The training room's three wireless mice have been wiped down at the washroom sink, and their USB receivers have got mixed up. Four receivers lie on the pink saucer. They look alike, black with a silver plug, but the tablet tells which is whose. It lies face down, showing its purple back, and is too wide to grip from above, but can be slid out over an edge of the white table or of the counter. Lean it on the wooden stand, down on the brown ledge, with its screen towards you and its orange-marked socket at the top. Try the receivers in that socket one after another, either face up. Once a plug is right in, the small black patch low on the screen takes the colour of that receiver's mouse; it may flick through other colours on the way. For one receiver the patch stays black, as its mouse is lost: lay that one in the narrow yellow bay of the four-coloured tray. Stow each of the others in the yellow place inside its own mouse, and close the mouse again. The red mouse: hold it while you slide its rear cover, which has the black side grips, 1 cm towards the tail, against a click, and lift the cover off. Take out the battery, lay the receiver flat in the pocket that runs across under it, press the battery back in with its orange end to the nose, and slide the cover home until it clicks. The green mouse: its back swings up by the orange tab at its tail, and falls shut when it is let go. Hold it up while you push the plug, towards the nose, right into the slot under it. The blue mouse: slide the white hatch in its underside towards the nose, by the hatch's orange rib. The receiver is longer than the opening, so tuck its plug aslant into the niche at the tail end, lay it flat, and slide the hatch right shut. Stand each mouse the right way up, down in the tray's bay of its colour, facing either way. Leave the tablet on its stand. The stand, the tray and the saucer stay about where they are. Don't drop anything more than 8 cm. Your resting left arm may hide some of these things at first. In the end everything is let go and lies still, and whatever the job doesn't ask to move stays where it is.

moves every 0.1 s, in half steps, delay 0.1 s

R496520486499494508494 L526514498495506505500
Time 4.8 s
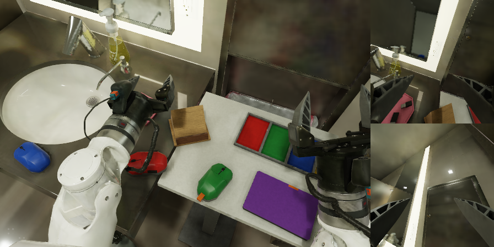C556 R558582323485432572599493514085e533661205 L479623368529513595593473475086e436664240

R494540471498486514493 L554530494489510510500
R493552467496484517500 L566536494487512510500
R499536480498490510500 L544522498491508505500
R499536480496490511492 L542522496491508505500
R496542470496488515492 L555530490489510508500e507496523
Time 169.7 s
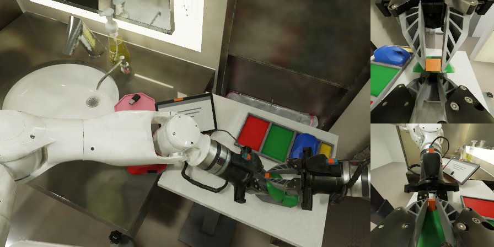C556 R546654317413545522524498597012e602585231 L555672315582553481476501403017e421605307

L502502498
L502502498
L502502498
L502502498
L502502498
L502502498
L502502498
L502502498
L502502498
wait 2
L502502498500502500514
L502502498500502500512
L502502498500500500509
R502504502
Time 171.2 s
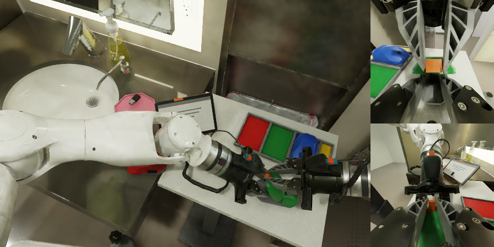C556 R546654317413544522524499597012e602585231 L555673315582554480476501403028e421605308

R502504502
hold
L486492502
L475486506
L475484510
L481486507
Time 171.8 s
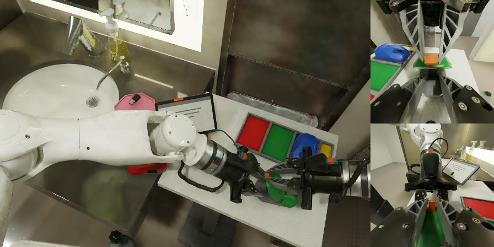C556 R546654317413544522524498597012e602585232 L552672315582554480476500403028e419604307

L485490506
L487490508
L489490506
L489492506
L489492506
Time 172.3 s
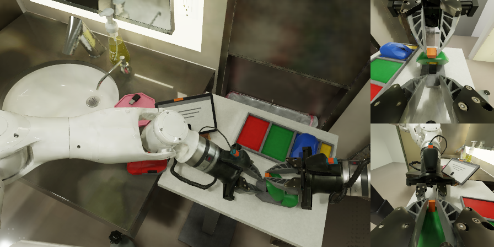C556 R546654317413544522524498597012e602585232 L547671316582554480476500403028e415603307

L491492505
L495492505
L501492504
L503492504
L503494504
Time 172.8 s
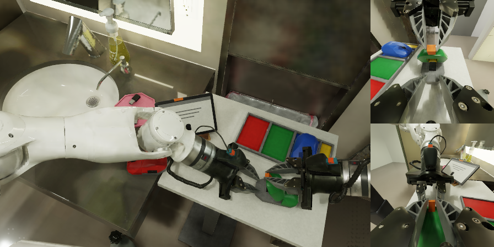C556 R546654317413544523524498597012e602585232 L545671316582554480476500403028e413603306

L503494504
L503494504
L503494504
L500496502
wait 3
L471496508
L442492515
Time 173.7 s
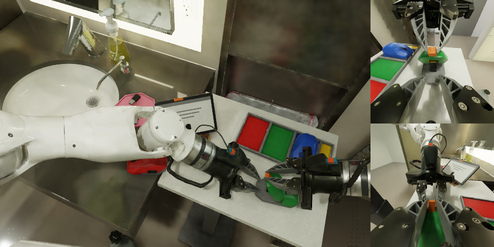C556 R546654317413544522524498597012e602585232 L545670317582554480476501403028e413602306

L430494518500502502500
L458496506
L460486502508506503500
L447474496517512504500
L461478498512510502500
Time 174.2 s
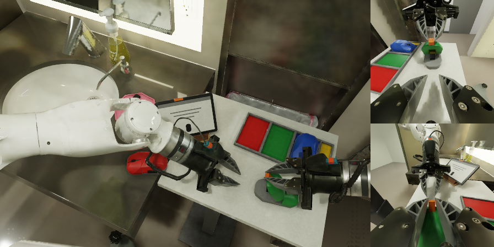C556 R546654317413544522524498597012e602585232 L531667320581556480473505404028e403598303

L487476484517512504500
L494468475527518504500e487480496
R492506501496500484500 L495458477531520504500e487474494
R484512504491502469500 L493460477529520504500
R477506505493500467500 L488464486531520506500
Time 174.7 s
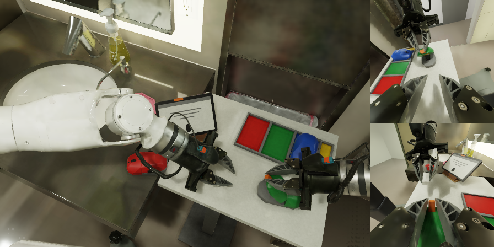C556 R546656317418553521525500597012e601584231 L526659317576563482459524412028e398591301

R477504505493498467500 L485470494533518507500
R477506505493498465500 L477478507533514507500
R477508505493498465500 L468486517533514507500
R479510505493498465500 L460490530534512509500
R482512505493498465500e487470532 L457490539534510509500
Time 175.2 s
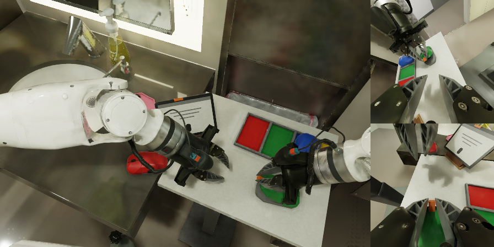C556 R542661318440579516525500597012e600577234 L521652319570571493445546431028e395583298

R484510502493498469500e487474534 L454490547531508507500
R484514502494500471500 L453490551529506508500e473498482
R488510500495500479500 L465492537521504505500e480504487
R490508499495498482500 L469490537517504504500
R492512501495500479500 L460490546519506507500
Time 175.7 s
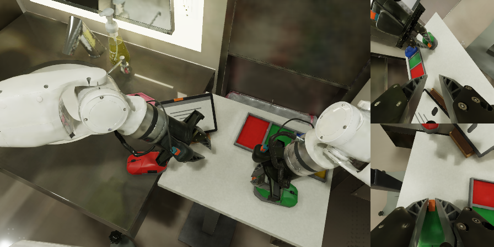C556 R540665319464593510525499597012e595569243 L510649331565575508438559448028e389580294

R492512499495500477500 L454486557523504507500
R494512499495498477500 L454486555521504507500
R494514499495498477500 L453486553519504507500
R494514499495500477500 L454484557519502507500
R494508499496500486500 L471492535511500504500
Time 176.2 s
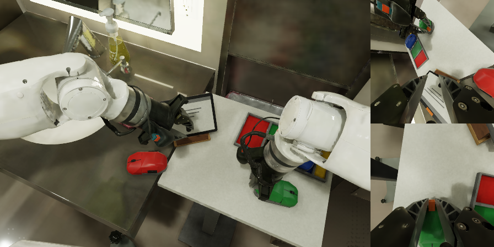C556 R540669319485599505525498597012e588563254 L499645344561577519432564464028e385579290

R496508499496498486519 L468492533511502504500e491508493
R500512500495500481519 L458490545515506508500
R498512500495500479511 L452486556517504508500
R496508499496500486500 L471490535509502505500
R496502499 L467490535509504507500
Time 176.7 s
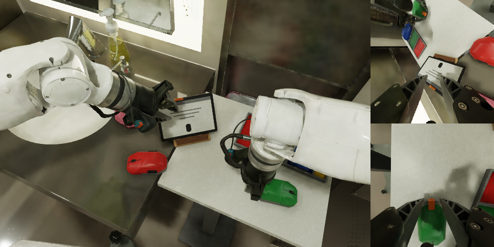C556 R540672319502600501524498597030e581559263 L490642355558577527427564475028e382579288

L456490545514508510500
Re484482502 L447486554514506510500
Re482478503 L465492536507502507500
R501496504 L463494536507502509500
L454494541510508513500
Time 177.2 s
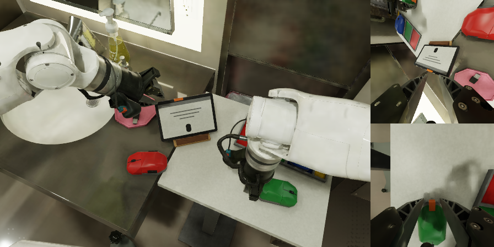C556 R540673319503600501524498597030e578557264 L480640365554578531421560485028e381578287

L445490553512510514500
L465494536507506509500e503508504
R498484500500500500506e481472495 L465496534506506511500e505508507
R498468500500500500506e480464489 L453500539509512517500
R503464504 L450498546509510517500
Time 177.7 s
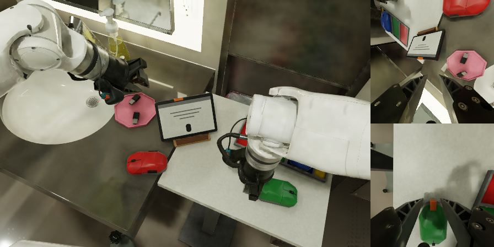C556 R540671318503600500524499597034e576555264 L469638374547582534414550498028e383578288

R506464499500500498510 L450506546505514521500
R510460497499500496510 L448510548506518527500
R508474499500500498505 L465506536504510516500
R521492495497500492515 L472514528500512516500
R537500490496500486514e474478502 L466524531500518526500
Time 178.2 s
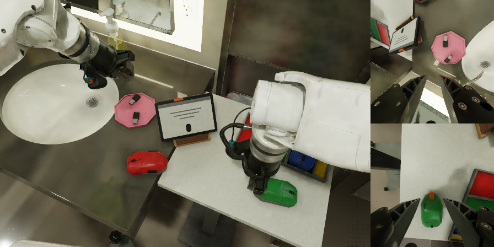C556 R542663318505600500524499597048e574549261 L458639384536588533407533513028e390575293

R545500491496502484521e472476502 L472536532498520527500
R545500491496500484515 L480546529496522527500
R545502489496500486521 L476554526496524531500e629412523
R543502490496500486515 L472558526497524533500e631456527
R525500494497502490508 L481562523496522531500e616498529
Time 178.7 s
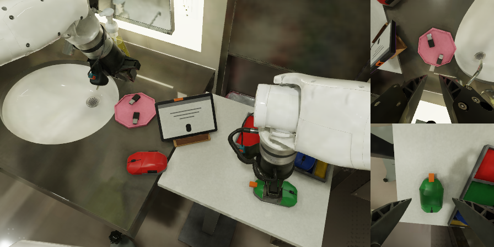C556 R553663315518598496524500597081e570546261 L457650390522595524407513534028e410564299

R508500499e482488503 L492554517495518523500
Re484488500 L498548510496516517500
L497526508499508510500
L503520506499506506500e537514507
L505522503497508507500e544518508
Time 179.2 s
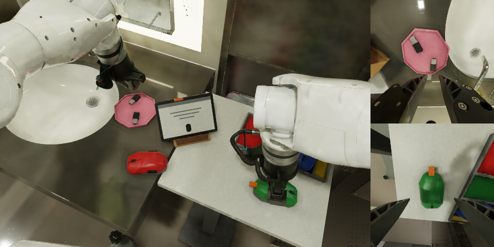C556 R555664315520598494525500597085e567544262 L456661393510598519412500547028e428567304

L501524504497508508500
L497520507499506508500
Re486488498 L503516504499504506500
Re484488498 L502514502499504504500
L502514502499504504500e529512502
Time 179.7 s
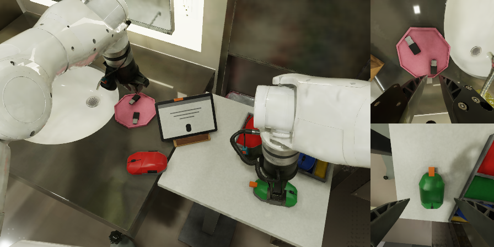C556 R555663315520598495525500597085e566543262 L457665393505599516415496552028e435571306

L502514502499504504500e531514502
L499514504499504506500
L497508505
L500504502
hold
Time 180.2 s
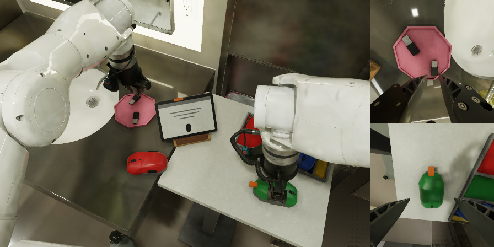C556 R555663315520598495525500597085e565543262 L458668394503599515416494554028e440575307

hold
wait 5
R508516499
R516530498500498500500
R517534491
R507522493
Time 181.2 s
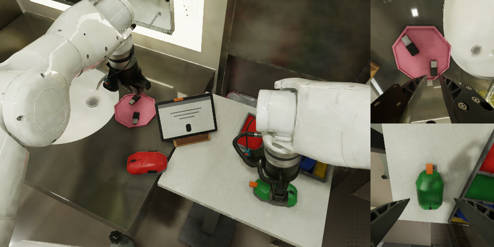C556 R557667315521598495524499597085e566544263 L458668394502599515416494554028e440575307

R503518495
R504520497
R504520497
R504516497
R504514497
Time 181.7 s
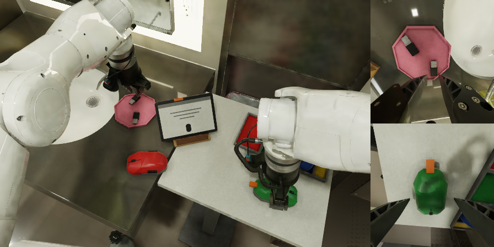C556 R558671315521598495524500597085e567546265 L458668394502599515416494554028e440575307

R504514497
R502514498
R502514498
R502508498
R502504498e494496501
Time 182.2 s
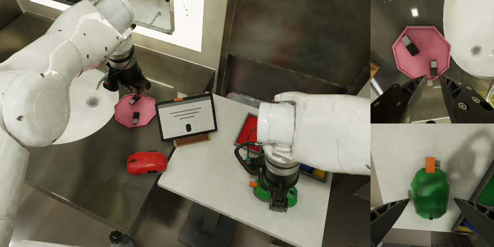C556 R558674314521598495524500597085e567548266 L458668394502599515416494554028e440575307

Re492496501
R502500500502498498460
R500500500502500500460
R500500498500500500460
R500500500500500500460
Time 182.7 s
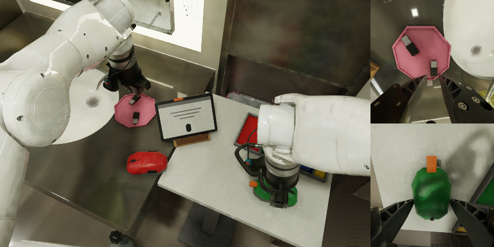C556 R559675314521598496524499597062e567547266 L458668394502599515416494554028e440575307

R500500500500500500460
R500500500500500500460
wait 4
R500468502
R501436504500496500490
R504426526502480502490
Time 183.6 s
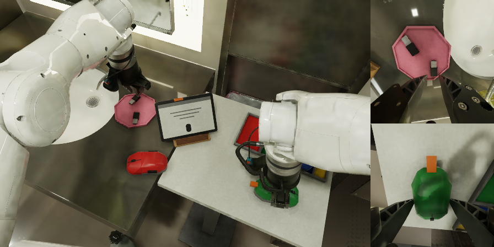C556 R559671314520598495524501597062e566546265 L458668394502599515416494554028e440575307

R507434535501468504490
R512442541500466502490
R512448543500464502490
R510456541500464502490
R512460541502464502490e513502490
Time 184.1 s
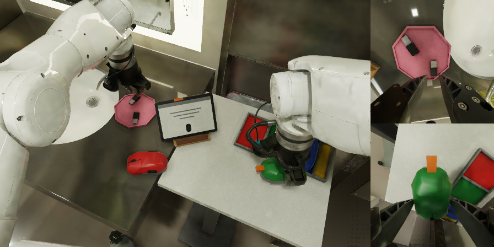C556 R560656322518598500493502600062e564540259 L458668394502599515416494554028e440575307

R510466541502464502490e515506494
R508470543503464504490
R508480541500464502490
R510488539500464502490
R508496539502464502490
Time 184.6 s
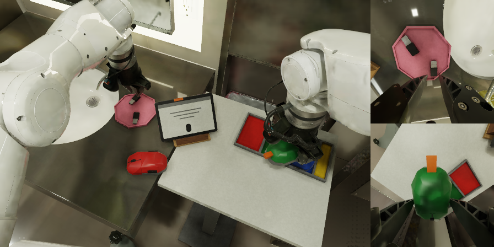C556 R563649333516599506460501591062e566541259 L458668394502599515416494554028e440575307

R508502539502464500490
R508510539502464500490
R508516539502464500490
R510522539502464500490
R510528539502464500490e517532522
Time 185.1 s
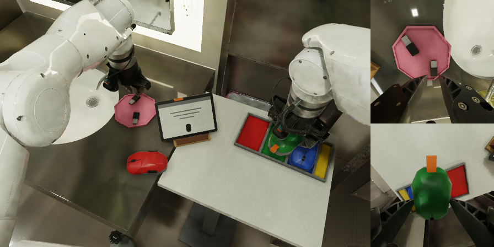C556 R565651343513598513431499572062e567545263 L458668394502599515416494554028e440575307

R510534537502464498490e517536522
R506536538502464498490
R504540530502472500490
R505540519502482500490
R504536512500488500490
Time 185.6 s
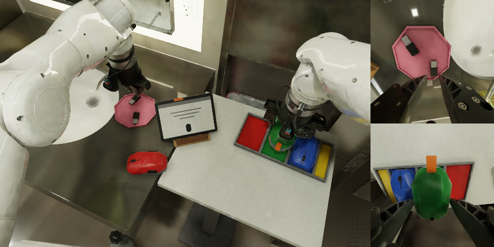C556 R567660352510598518412500548062e570553269 L458668394502599515416494554028e440575307

R501522508500492500490
R501518504
R498518502
R500518500
R500514502
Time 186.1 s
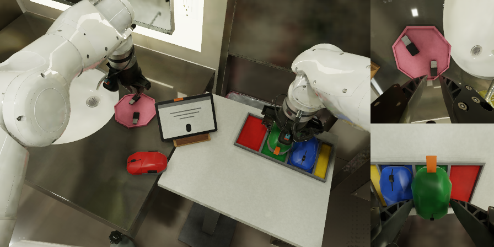C556 R567666353509598518410500544062e571556271 L458668394502599515416494554028e440575307

R500512502
R500512502
R500510502
R500510502
R500506502
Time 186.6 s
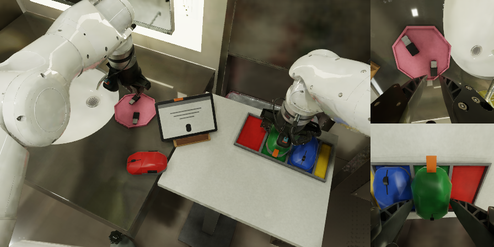C556 R567669353509598518410500544062e571558272 L458668394502599515416494554028e440575307

hold
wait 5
R500502502
R500506502
R500510502
R500512500
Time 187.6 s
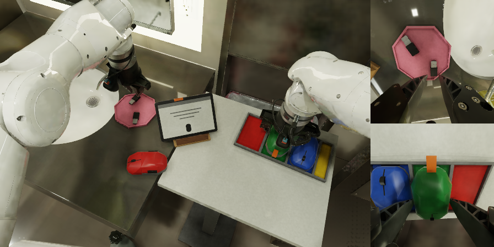C556 R567671353509598519410500544062e571558273 L458668394502599515416494554028e440575307

R500510500
R500510500
R500512500
R500510500
R500506498
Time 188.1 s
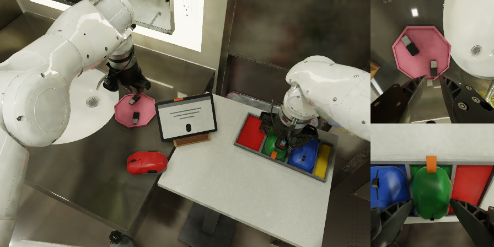C556 R567673353509598519410500544062e571560273 L458668394502599515416494554028e440575307

hold
hold
hold
R500500498500500500514
R500500498500500500507
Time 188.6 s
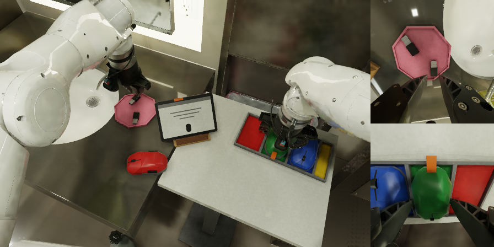C556 R567674353509598519410500544063e570560274 L458668394502599515416494554028e440575307

hold
hold
hold
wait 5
R500486498 L500516500502502500500
R497474496 L498530502502504500500
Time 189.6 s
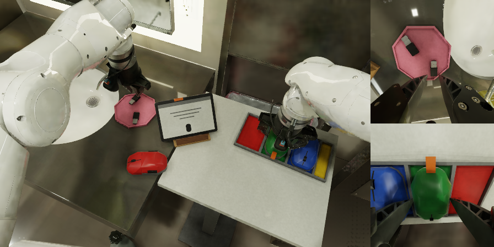C556 R567673353509598519410500544069e571560273 L458668394502599516417493555028e440575307

R495470497 L496532499
R495482497 L496518501
R495486497 L498508502
R495486497 L498504502
R498484498 L498506500e514500498
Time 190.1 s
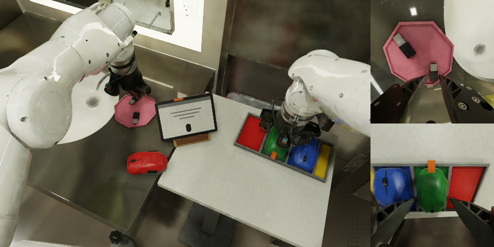C556 R567668352509598519410500544069e571557271 L458673394503599516417493556028e440577307

R497486496 L498504500e516500498
R495488497 L492504501
R495488497 L496504501
R498488498 L500504500
R498492498
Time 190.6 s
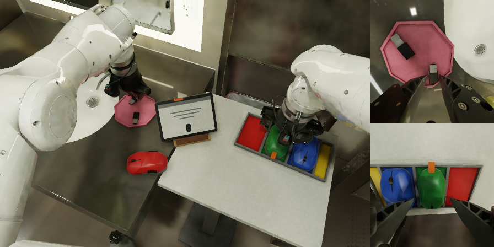C556 R566665352509598519410500544069e571555270 L457674394503599516417493556028e442578307

R498496498
hold
L500502500500500498472
L500502500500502498472
L498500500500500500484e508500499
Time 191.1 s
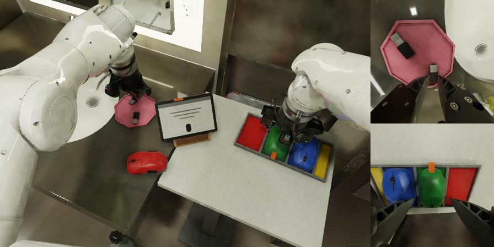C556 R566664351509598519410500544069e571555269 L458674394504599516417494556017e442578307

L498500500500500500484e510500499
L498500500500500502484
hold
hold
hold
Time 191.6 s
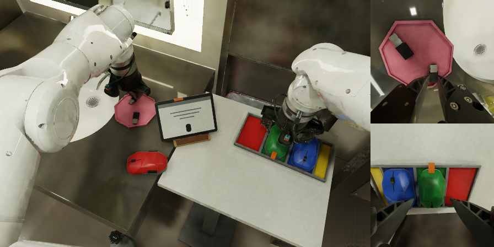C556 R566664351509598519410500544069e571555269 L457674395503599516417493556017e443578307

hold
hold
hold
hold
L504470499504498499490
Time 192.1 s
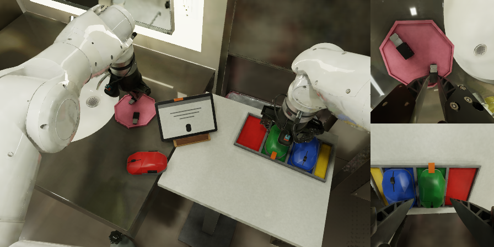C556 R566664351509598519410500544069e571554269 L457674394503599516417493556017e443576306

L508442499510496499490
L516438498522490497490
L521458489527484494490
L525470476525484494490
L523470478528484496490
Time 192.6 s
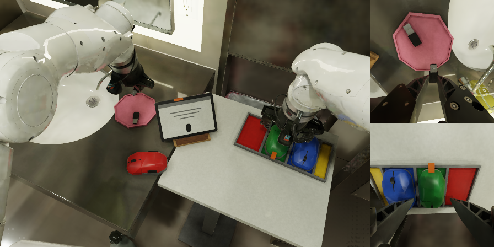C556 R566664351509598519410500544069e571554269 L461663395504594534412487546017e443559299

L522470483527482494490
L521472481525482494490
L524470484527482494490
L526470484527482492490
L526470482527480490490
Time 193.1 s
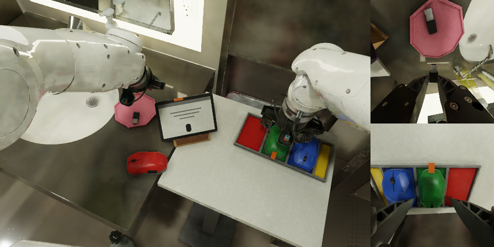C556 R566664351509598519410500544069e571554269 L468654393502581559405484526017e447545289

L528470484525480490490
L534472483523480491490
L536472483523478489490
L544476481520476487490
L546478481518474487490e512506500
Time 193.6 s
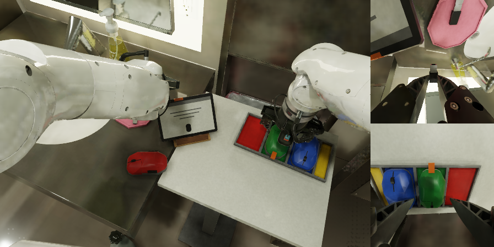C556 R566664351509598519410500544069e571554269 L476646390495565576400490502017e453541283

L550482481513476490490e507512509
L548492481506480489490
L543492488505484491490
L525494492501488496490
L519500491502492498490e496512515
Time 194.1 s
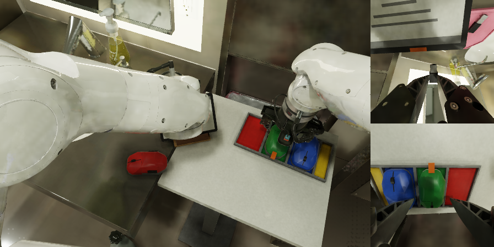C556 R566664351509598519410500544069e571554269 L486643386485559579402499483017e457544284

L515504490502494498490e488512518
L516508487499496496490
L513502490500496498490
L511502490500496498490
L513504490500496498490e494512513
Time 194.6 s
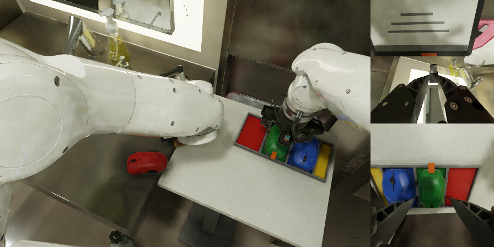C556 R566664351509598519410500544069e571554269 L489644383483559579403501478017e457546286

L511504492500494500490e492514517
L507504495
L506500499
hold
hold
